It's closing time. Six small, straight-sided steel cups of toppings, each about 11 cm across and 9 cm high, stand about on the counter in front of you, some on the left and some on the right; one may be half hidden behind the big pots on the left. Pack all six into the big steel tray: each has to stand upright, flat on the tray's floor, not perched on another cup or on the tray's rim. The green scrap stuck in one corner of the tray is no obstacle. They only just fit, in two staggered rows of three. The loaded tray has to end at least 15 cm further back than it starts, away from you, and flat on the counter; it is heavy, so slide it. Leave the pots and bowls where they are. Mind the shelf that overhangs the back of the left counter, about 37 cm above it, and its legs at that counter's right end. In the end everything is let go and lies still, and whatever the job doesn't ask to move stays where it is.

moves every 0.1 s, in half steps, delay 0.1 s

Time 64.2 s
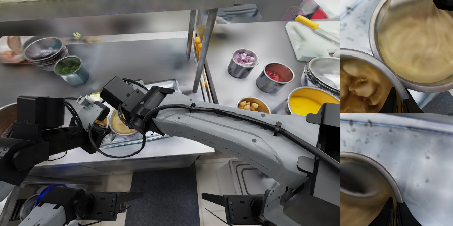C562 R471610312478583551593502537006 L444609295530582548586498450008

R510516495498500493495 L488512493495496506493
R510516495496498492495 L488510493495496506493
R510516495496498492495 L488510493495496506493
R510516495496498492495 L488510493495496506493
R510516495496498492495 L488510493495496506493
R510516495496500492495 L488510493495496506493
R510514495496500492495 L488510493495496506493
R511482491500500494527 L485478490497496503525
R510450485501500496527 L482446487500496503525
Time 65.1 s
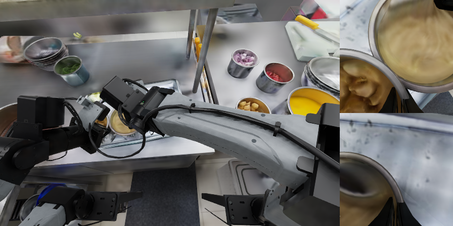C562 R471610312478583551593501537012 L443609295529583548587498451013

R521410478503502497520 L476412488503496500519
R528374476506504502500 L489386491506504492500
R565370479506512505500 L474404515509500489500
R599378482506520505500 L467430533509498486500
